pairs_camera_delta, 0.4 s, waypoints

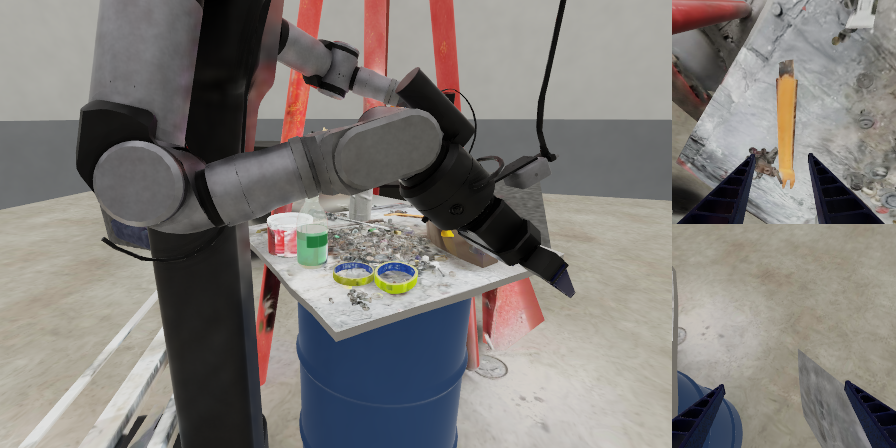R 277 68 494, 78 53 33, 22 26 -94, 103. L 252 -77 1108, 6 89 46, -35 45 -82, 48. Camera 314, 0 -96 -29

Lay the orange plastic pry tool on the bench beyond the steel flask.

L: position x=-24 y=-65 z=-24 rotation rx=-0.2 ry=+0.4 rz=+0.1 grip=+2
